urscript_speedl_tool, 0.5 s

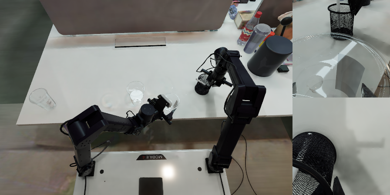R 349 784 515, 5 100 7, 79 0 -61, 6. L 102 772 388, 74 29 60, 63 1 -78, 73. Camera 866, -2 87 49, 100 2 0

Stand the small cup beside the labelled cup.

speedl(in_tool([0.000, 0.000, 0.000, 0.00, 0.00, 0.00]), a=5) # right
rq_move(255) # right
speedl(in_tool([-0.013, -0.046, -0.131, 0.26, 0.00, -0.07]), a=5) # left
rq_move(105) # left
